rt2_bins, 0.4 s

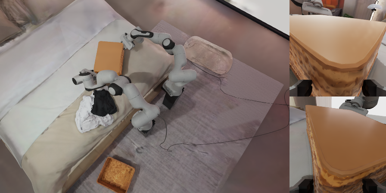R -752 -220 597, -15 79 -60, 97 25 8, 63. L -785 223 574, -23 -84 -49, -97 20 12, 65. Camera 184 -469 2010, -24 26 -94, 74 67 0

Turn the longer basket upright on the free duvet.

0 128 128 129 127 128 129 89 128 126 128 128 127 127 53
